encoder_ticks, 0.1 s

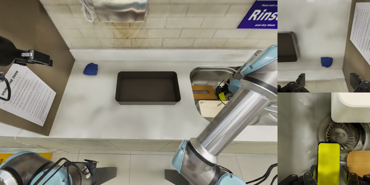R joints 50 -39 95 -146 -90 -40, 581 -620 21, 0 0 -100, 0 100 0, 55. L joints 71 -127 113 -103 -82 -16, 374 358 590, 47 -1 -88, 2 100 0, 87. Camera 77 -1 932, 48 3 -88, 3 -100 -1
2617,1602,3133,383,1023,1595,55,2859,608,3333,872,1116,1869,87

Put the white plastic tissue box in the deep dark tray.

2618,1590,3135,393,1023,1597,55,2859,608,3333,872,1116,1869,88
